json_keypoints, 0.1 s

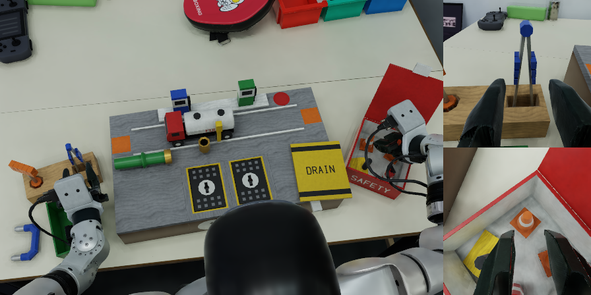R 322 -344 69, 60 22 -77, 35 -94 0, 26. L 330 287 97, 97 20 -14, 20 -98 1, 36. Camera -55 55 849, 46 -7 -88, -14 -99 0
{"right": {"points": [249.9, -371.0, 160.6, 314.5, -323.0, 68.7, 330.2, -365.8, 68.8]}, "left": {"points": [213.8, 262.5, 113.2, 335.8, 259.5, 96.7, 324.5, 313.8, 96.4]}}

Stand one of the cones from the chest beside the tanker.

{"right": {"points": [252.9, -369.8, 155.3, 317.4, -321.1, 63.6, 333.6, -365.2, 63.6]}, "left": {"points": [213.8, 262.3, 113.0, 335.9, 259.0, 96.7, 324.5, 313.9, 96.3]}}
